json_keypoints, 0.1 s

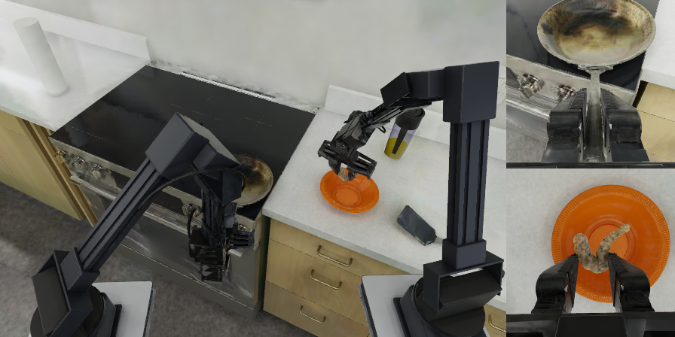R 434 -261 91, 31 -25 -92, -62 -79 1, 33. L 309 62 63, 90 -11 -43, -12 -99 0, 15. Camera -199 24 795, 68 -3 -73, -3 -100 1
{"right": {"points": [397.1, -230.7, 201.2, 450.1, -240.3, 90.8, 417.5, -281.6, 91.3]}, "left": {"points": [201.9, 74.9, 114.4, 307.3, 44.6, 62.6, 311.4, 79.1, 62.5]}}

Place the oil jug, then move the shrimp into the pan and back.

{"right": {"points": [397.1, -230.7, 201.2, 440.0, -253.1, 91.0, 427.6, -268.8, 91.2]}, "left": {"points": [199.4, 75.8, 114.8, 305.4, 53.1, 62.5, 307.8, 72.9, 62.6]}}
